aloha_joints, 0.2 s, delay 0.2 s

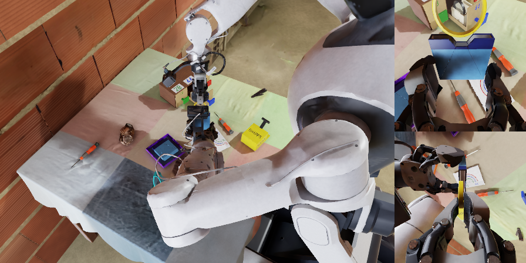R joints 28 -76 -48 -78 59 -1 54, 411 -38 171, -21 35 -91, 49 -77 -41, 7. L joints 16 -53 31 -98 20 16 18, 390 -5 89, 49 -78 -40, -85 -53 -1, 68. Camera 69 600 969, 29 -52 -80, -87 -48 0
[0.282, -0.924, 0.536, -1.717, 0.358, 0.282, 0.319, 0.56, 0.491, -1.329, -0.844, -1.364, 1.033, -0.025, 0.944, 0.06]

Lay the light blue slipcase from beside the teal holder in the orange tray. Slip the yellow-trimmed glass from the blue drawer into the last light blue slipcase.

[0.282, -0.923, 0.537, -1.717, 0.356, 0.281, 0.318, 0.23, 0.483, -1.328, -0.847, -1.366, 1.028, -0.027, 0.934, 0.00]
